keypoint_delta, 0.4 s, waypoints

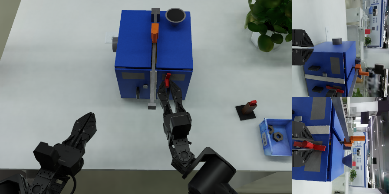R 60 698 405, -16 9 98, 99 0 16, 19. L -179 687 285, 29 26 92, 95 0 -30, 4. Camera 871, -1 89 46, 100 1 0

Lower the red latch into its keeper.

R493501500505500501495500500 L500500500496500501504500499
